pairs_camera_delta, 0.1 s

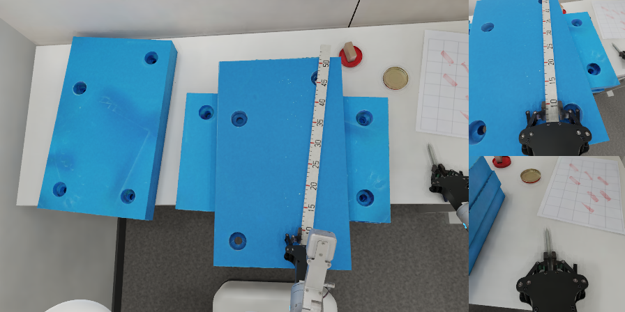R 518 35 839, -2 -61 79, 99 -14 -8, 8. L 158 174 717, 18 -54 82, 98 12 -13, 24. Camera 894, -11 -19 -98

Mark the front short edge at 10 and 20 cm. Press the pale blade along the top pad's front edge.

R: position x=-1 y=+0 z=-11 rotation rx=-0.4 ry=+0.1 rz=+0.0 grip=-8 | L: position x=-2 y=-2 z=-10 rotation rx=-0.1 ry=-0.1 rz=+0.0 grip=-24
